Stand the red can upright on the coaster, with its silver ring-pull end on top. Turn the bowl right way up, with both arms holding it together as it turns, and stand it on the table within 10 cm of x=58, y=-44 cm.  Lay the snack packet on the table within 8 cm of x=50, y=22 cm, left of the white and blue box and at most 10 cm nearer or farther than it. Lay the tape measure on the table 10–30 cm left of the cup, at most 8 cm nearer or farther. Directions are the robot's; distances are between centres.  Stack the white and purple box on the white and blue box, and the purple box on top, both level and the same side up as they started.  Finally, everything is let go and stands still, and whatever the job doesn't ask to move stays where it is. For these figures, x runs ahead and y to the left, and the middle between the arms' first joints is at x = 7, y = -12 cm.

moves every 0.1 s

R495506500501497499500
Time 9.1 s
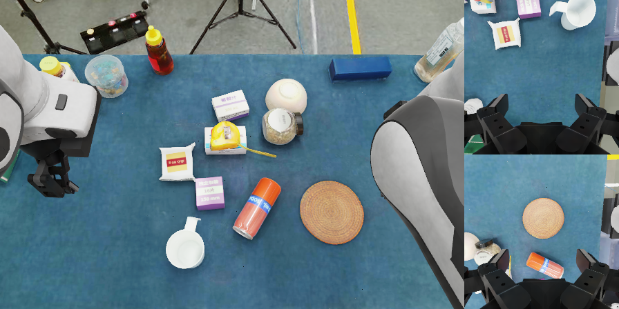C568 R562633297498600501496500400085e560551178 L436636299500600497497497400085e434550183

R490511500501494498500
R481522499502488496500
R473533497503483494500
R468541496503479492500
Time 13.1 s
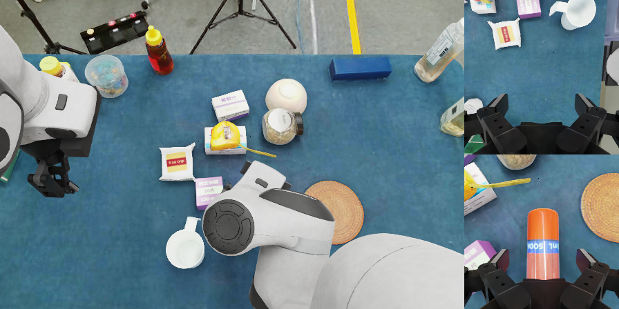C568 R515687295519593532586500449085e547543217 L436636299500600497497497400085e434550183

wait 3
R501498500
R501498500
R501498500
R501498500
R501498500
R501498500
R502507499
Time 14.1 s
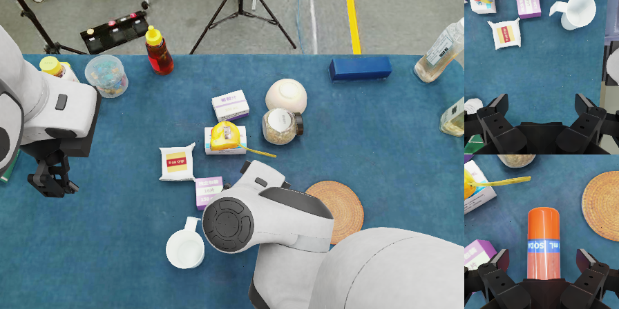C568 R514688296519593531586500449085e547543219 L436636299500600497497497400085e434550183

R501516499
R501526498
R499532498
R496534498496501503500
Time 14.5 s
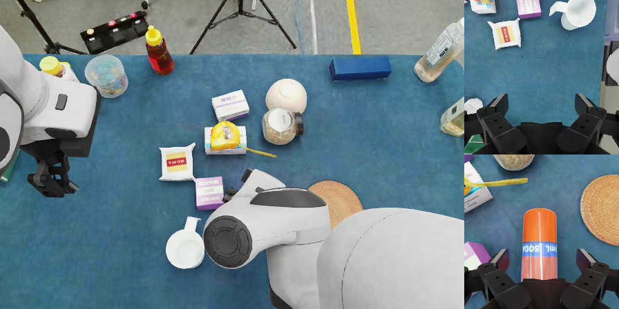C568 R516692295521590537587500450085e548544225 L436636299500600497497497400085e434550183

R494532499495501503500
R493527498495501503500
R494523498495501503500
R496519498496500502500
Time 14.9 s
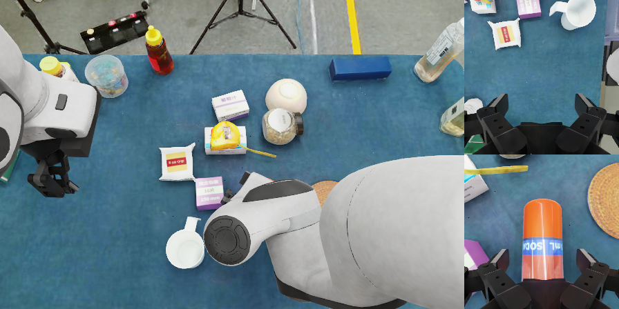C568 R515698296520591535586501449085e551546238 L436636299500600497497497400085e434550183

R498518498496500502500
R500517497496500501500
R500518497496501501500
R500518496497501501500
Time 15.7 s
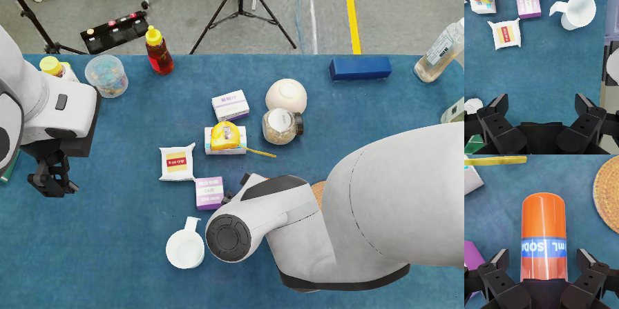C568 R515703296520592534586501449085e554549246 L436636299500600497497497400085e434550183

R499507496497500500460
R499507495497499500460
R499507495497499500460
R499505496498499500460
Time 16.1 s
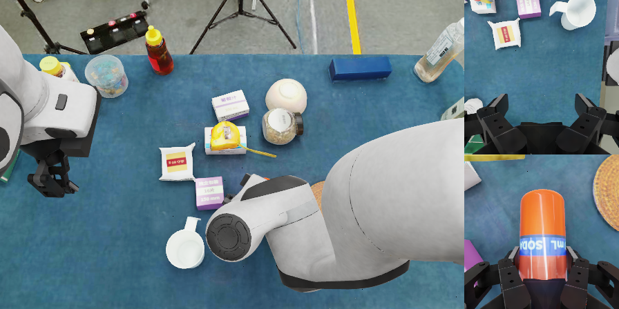C568 R515703295520592533586500449054e554549247 L436636299500600497497497400085e434550183

R499503498499499500460
R499503498499499500460
R499503498499499500460
R499503498
R499503498
R499503498
R499503498
R499503498
R499503498
R499503498
R499503498
R499493498
R499483498
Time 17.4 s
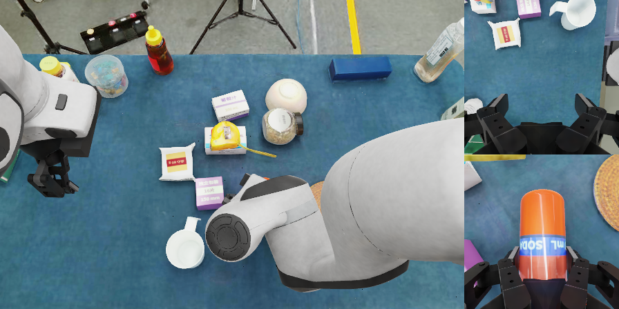C568 R515703296520592533586500449055e554549247 L436636299500600497497497400085e434550183

R505470498495502505490
R511457498493504510490
R523454502492506514490
R536455505494508516490e491481408
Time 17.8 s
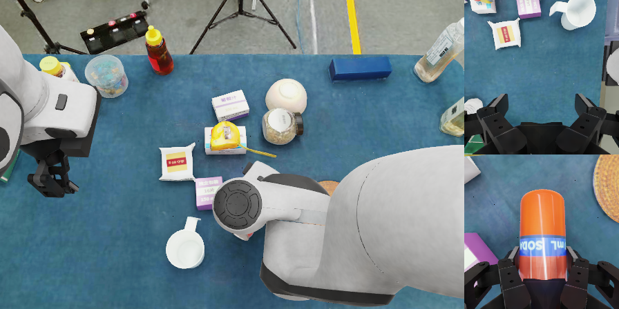C568 R513699294513597519584499446055e552546239 L436636299500600497497497400085e434550183

R542459506494509518490e503485420
R540462505493511522490e516488433
R537463504491512526490e526490444
R535465504490513529490e533492453
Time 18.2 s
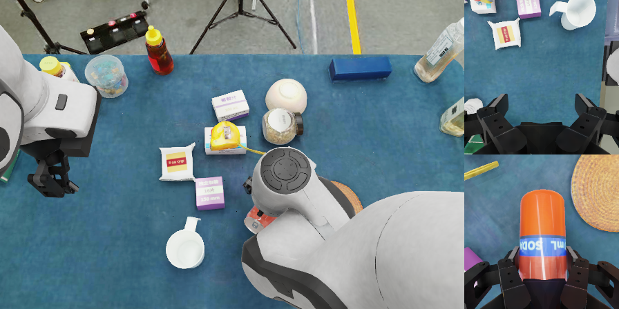C568 R523694295503600507579502439055e552544228 L436636299500600497497497400085e434550183

R534466502488513531490e536494461
R531468500487514531490e535495468
R526469502488513531490
R519469507490512529490
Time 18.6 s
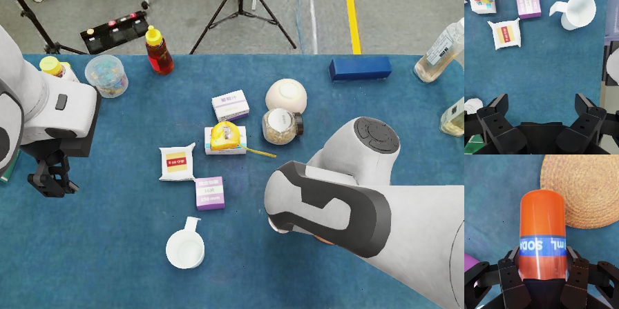C568 R535690293478597489569508428055e559543224 L436636299500600497497497400085e434550183

R515471510491512526490
R512474511491511524490
R514477512491511523490
R517481514490512523490
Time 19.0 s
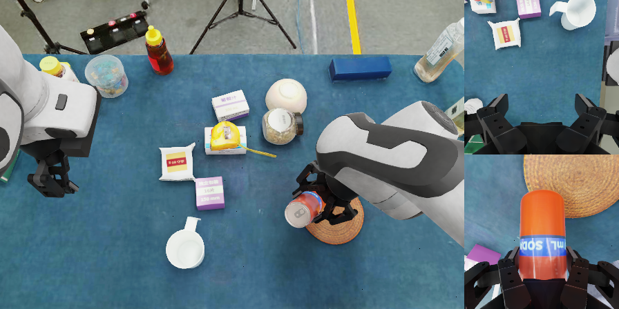C568 R541685292456587479558510419055e564543226 L436636299500600497497497400085e434550183

R520485515490512522490
R521488516490512522490
R521490517490512522490
R520490517489512523490
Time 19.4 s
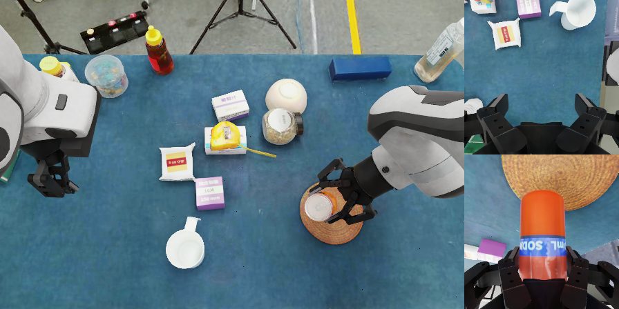C568 R548683292437573472547507412055e565545237 L436636299500600497497497400085e434550183

R520491518489511523490
R520492519490512523490
R520495520490512523490
R519497519491512523490
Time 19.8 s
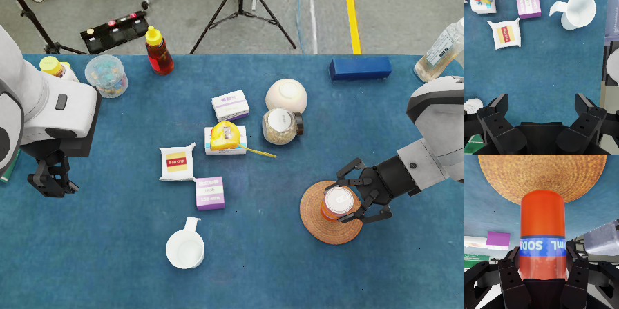C568 R555682293424556469538500407055e566551251 L436636299500600497497497400085e434550183

R513497519495509518490
R508502519499507514490
R502503519501506510490
R498501518503506509490
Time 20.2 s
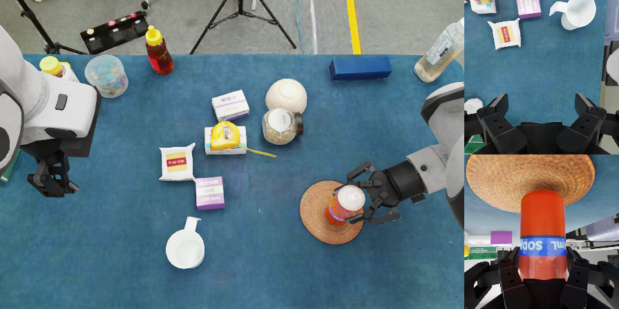C568 R560687293416543468532494406055e569560265 L436636299500600497497497400085e434550183

R497498518504506509490
R496494517505505508490
R496494517505505507490
R495496517506505506490
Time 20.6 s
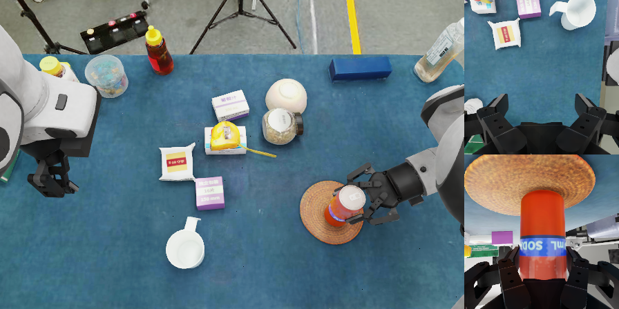C568 R561688293414539468532493405055e570563268 L436636299500600497497497400085e434550183

R495499517506504505490
R494502516507504504490
R494502516507504504490
R494502516507504503490
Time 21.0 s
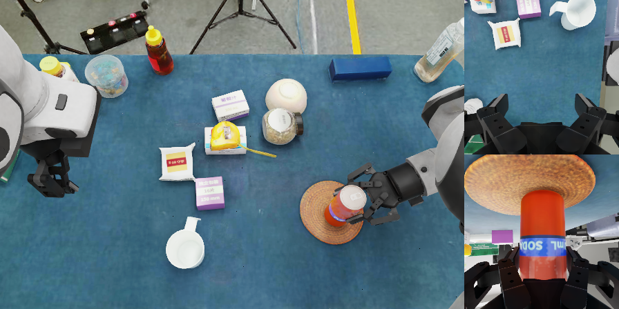C568 R561688293413538468532493405055e570564269 L436636299500600497497497400085e434550183

R494502516507504503490
R494502516507504503490
R494502516507504503490
R494502516507504503490
R495502515506504502490
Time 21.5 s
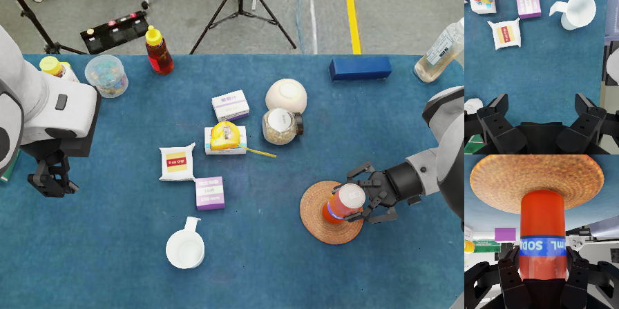C568 R560688295412537471530496405055e571564269 L436636299500600497497497400085e434550183

R497501511504503501490
R500500500500500500490
hold
hold
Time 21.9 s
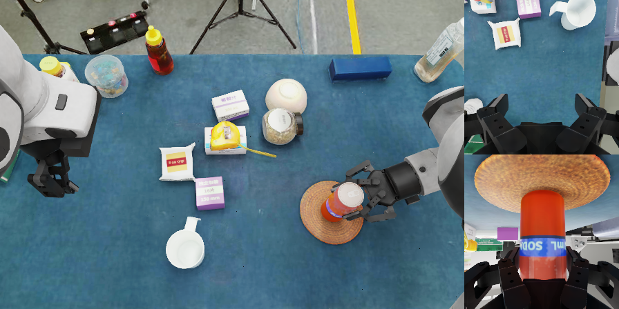C568 R560689296411537472529497404055e571564269 L436636299500600497497497400085e434550183

hold
R501500499500500500531 L507505505500499499500
R501500499500500500531 L514511510500498498500
R501500499500500500531 L525519517501496497500
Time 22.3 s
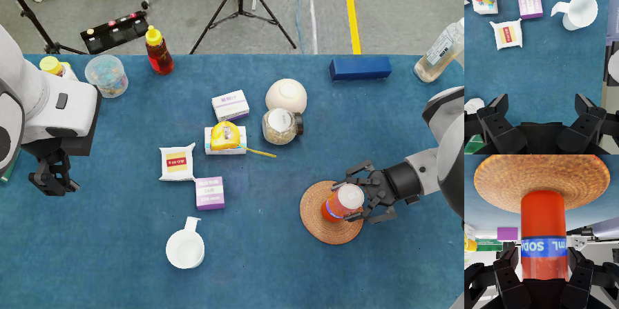C568 R560689295411537472529497404068e571564269 L436636300500600498498498400085e434549184

R501499499500500500523 L535527522500495496500
R501498500500500500511 L536530521499495496500
R506494502 L538533522498495495500
R511492504 L538533523498494495500
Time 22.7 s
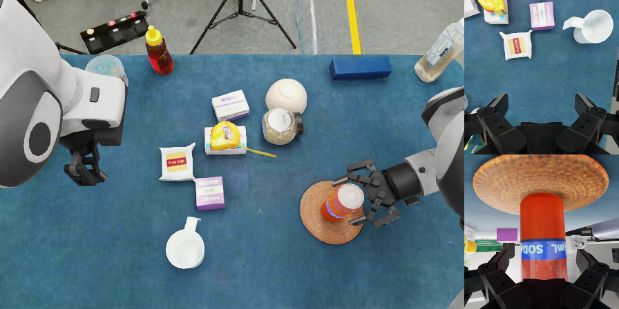C568 R560689296411537472529497404085e571565270 L445642306504600500502500400085e435546191

R515490504 L539532524499494494500
R523487505 L540532525499493495500
R529483505 L541531526499493495500
R534482504 L542530527499493495500
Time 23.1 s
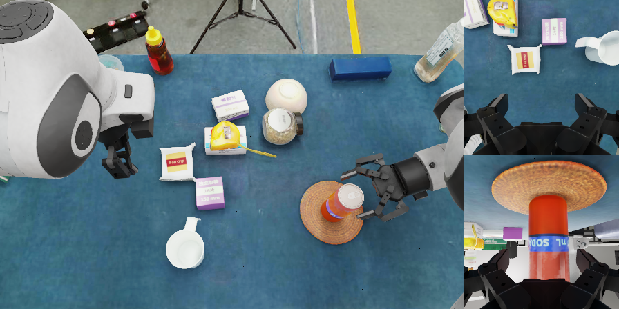C568 R564688299411537474528499404085e573565270 L454650312507600502507501400085e435544200

R537481504497498500500 L543530528499494494500
R538482503497497500500 L543530529499494494500
R537482503496497499500 L542531529498494494500
R532485502496497499500 L542531529498493494500
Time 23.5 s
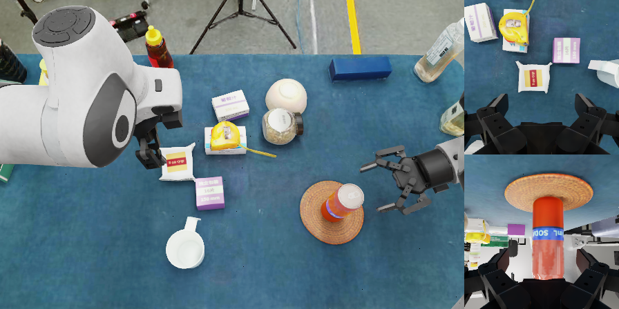C568 R575683302411537475528501404085e577566270 L465658320513599503513502401085e437542214

R526487500496497499500 L542532529499493494500
R522488499495497499500 L542532529499493494500
R515491496495497499500 L542532528499493494500
R510492494495498499500 L542532528499493494500
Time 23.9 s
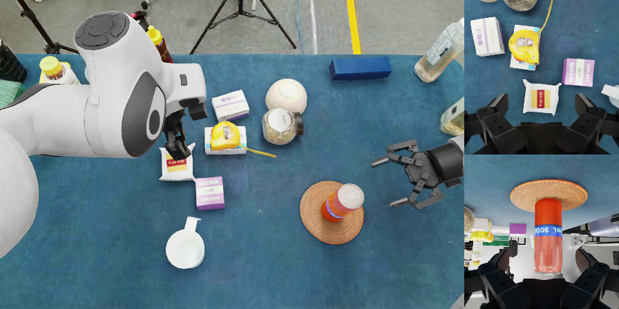C568 R580681304411537475528501404085e579567271 L474665327517598505518502402085e440543225

R507494493495498499500 L542532528499493495500
R505494492496498500500 L540531527499494495500
R505493492496498500500 L537528524499494495500
R505493492496498500500 L532525521499495495500
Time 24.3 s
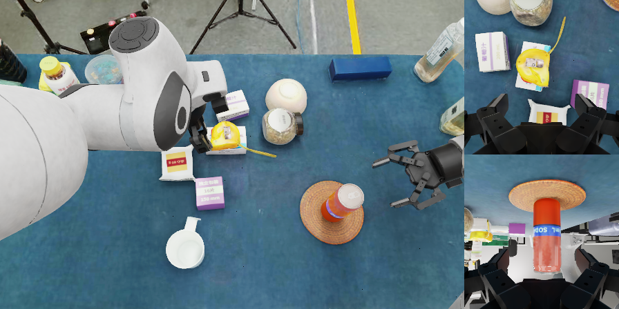C568 R581681304411537474528500404085e579568271 L484672334520598507523502403085e443545238

R505494494496498499500 L527521518499495496500
R503496496 L522517514499496497500
R501498498 L519514512499496497500
L518512510499497497500
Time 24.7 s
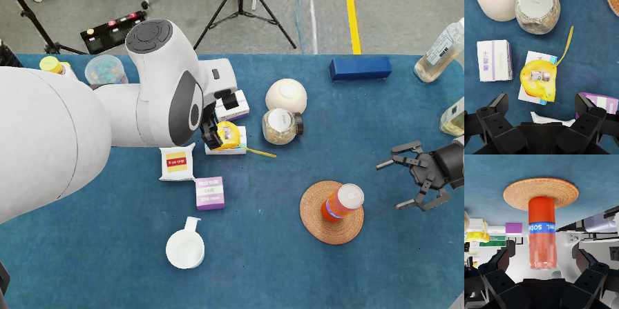C568 R583679302411537471530497405085e579568271 L490677338522597507526501403085e445547245

L516511508499497497500
L516511507499497498500
L515511507499497498500
L516511507500497498500
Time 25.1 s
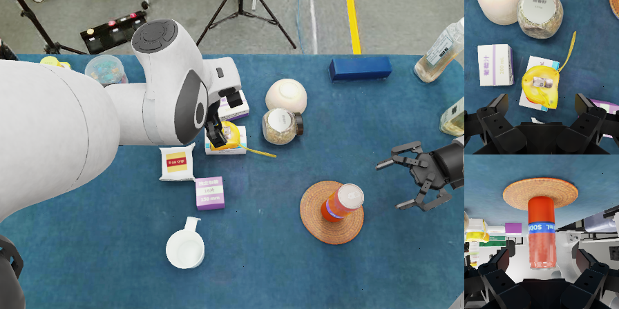C568 R582679302411536471530497405085e579568271 L492678339523597507527501404085e446548247

L514510507500497498500
L512509505499498498500
L510508504499498498500
L508507503
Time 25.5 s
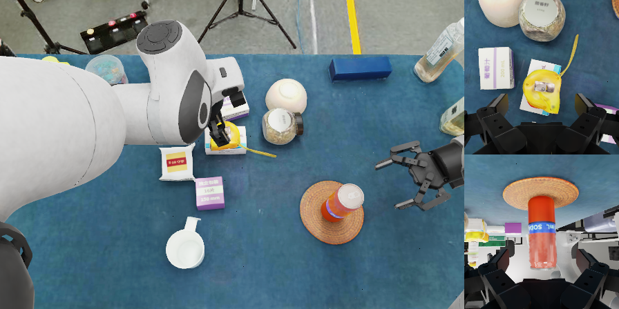C568 R582679303412536471530497405085e579568271 L493679340524597508528501404085e446549249

L508506502
L507506502
L507505502
L505504502
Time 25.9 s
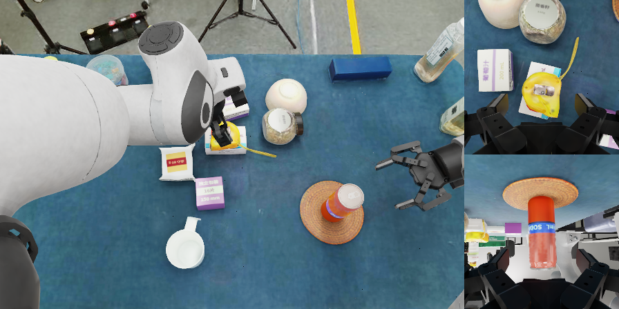C568 R582679302412537471530496405085e579568271 L495680341525597508529500404085e447550250

L503503501
hold
hold
L499498500
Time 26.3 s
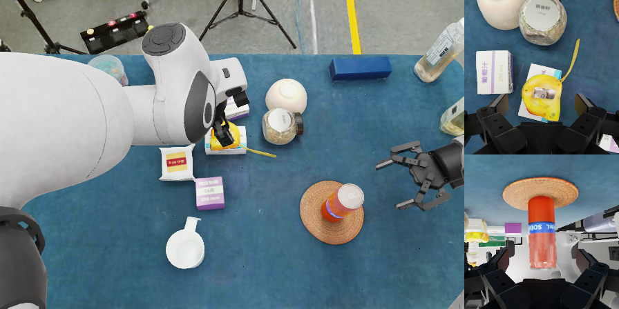C568 R582679302412537471530496405085e579568271 L496681341525597507529500404085e447550251

L499498500
L499498499
L498499499
L498499499
L498499499
L498499499
L498499499
L499507499500502500500
L499516499500505500500
L499526499500506500500
L499532500500506500500
L500534501500505500500
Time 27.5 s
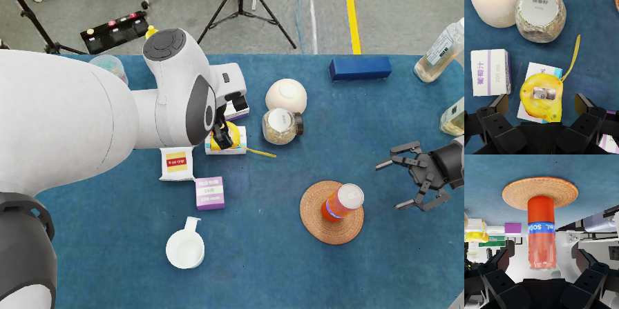C568 R582679302412536471530496405085e579568271 L495685341525597507526500403085e448552254

L500530501500504500500
L501522502500504500500
L502517503500503499500
L502513504501503499500
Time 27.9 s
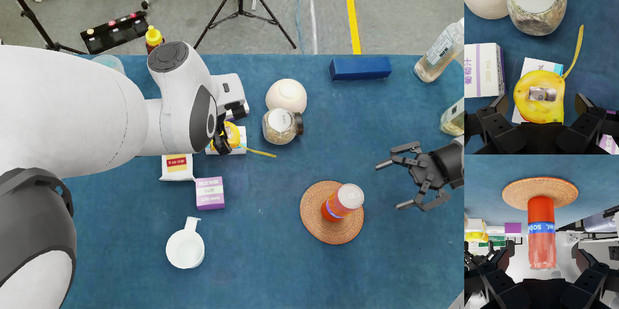C568 R582679302412537471530496405085e579568271 L495692340524597506525499403085e449554258

L503512505
L502513504
L502514504
L502513504
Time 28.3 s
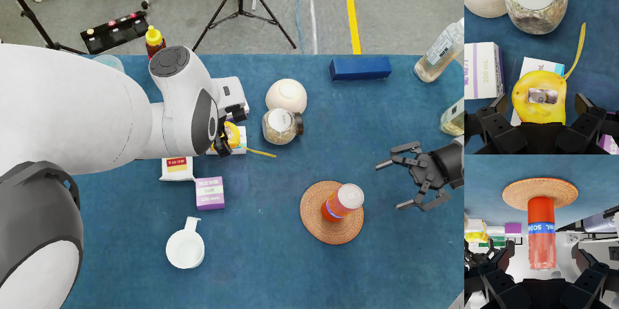C568 R582680302412537471530496405085e579568271 L495694340524597506524500403085e449555260

L502510504
L502508505
L502505505
L502504505
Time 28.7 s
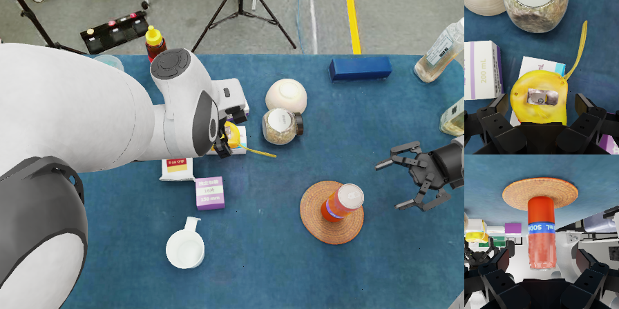C568 R582679302412537471530496405085e579568271 L495696340524597506524500403085e449556261

L501504504500502499460
L501504504500502499460
L501504503500502499460
L501503502500501499460
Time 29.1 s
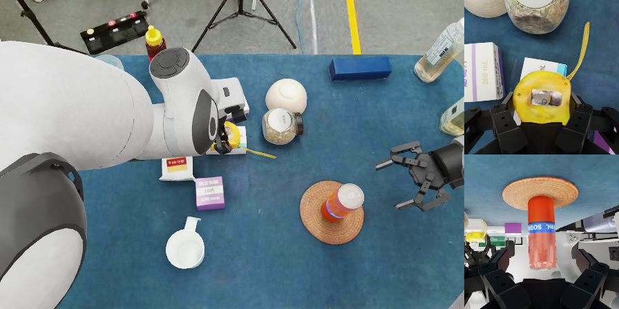C568 R582679302412537471530497405085e579568271 L495696341525597506523500403064e449556261

L501503501500501500460
L501503501500500500460
L501502501500500500460
L501502501
L500502501
L500502501
L500502501
L500502501
L500502501
L500502501
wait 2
L500492500
L500482500
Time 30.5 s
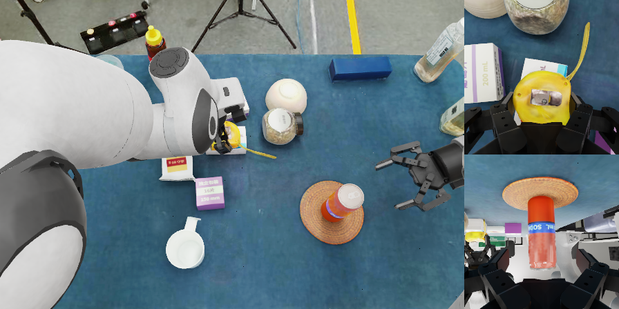C568 R582679302412537471530497405085e579568271 L495696341526596506523500403064e449556261

L488467497500501500490
L476454493
L461453488500503501490
L450456483500503501490
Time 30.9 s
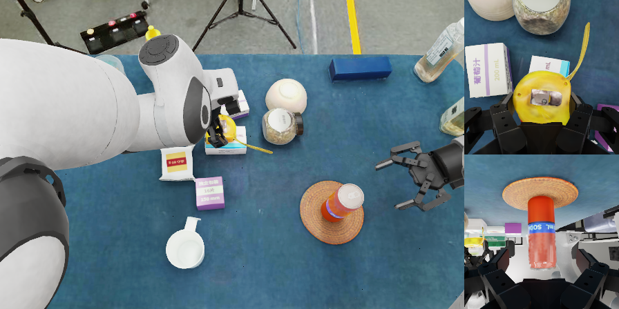C568 R582679302412537471530497405085e579568271 L491690343527596506521500402064e446554258

L444464476500503501490
L457475475
L459481473500502501490
L459484472500502501490
